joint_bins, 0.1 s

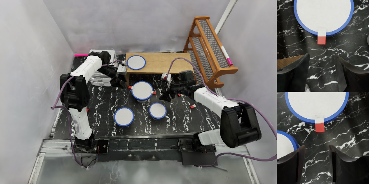R joints 16 81 45 -13 -45 -35, 285 -116 121, 25 81 -53, 94 -34 -7, 45. L joints -11 117 98 -73 54 90, 354 115 142, -18 -78 -59, -98 21 3, 46. Camera -122 11 846, 51 2 -86, 0 -100 -2

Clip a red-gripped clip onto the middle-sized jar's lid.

129 127 131 119 145 151 131 132 122 136 123 125 117 130
